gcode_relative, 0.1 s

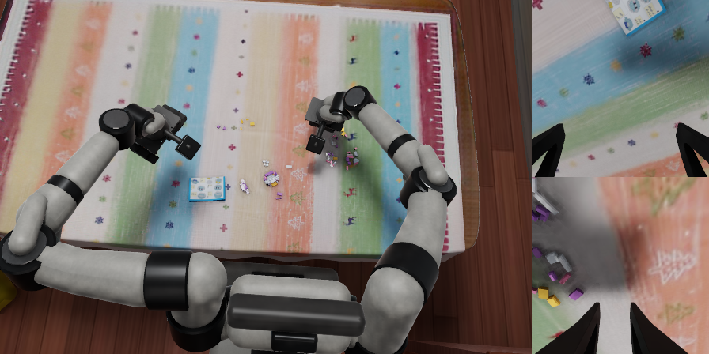R 524 -95 41, 13 1 -99, 29 95 5, 23. L 388 306 184, 0 0 -100, -88 48 0, 89. Camera -4 39 1221, 29 1 -96, 5 -100 0

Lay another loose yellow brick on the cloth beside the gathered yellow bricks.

T1 G91 G1 X0.1 Y-7.2 Z0.3 A-0.2 B-0.1 C2.7 S24.2
T2 G91 G1 X0.0 Y0.0 Z0.0 A0.0 B0.0 C0.0 S90.0
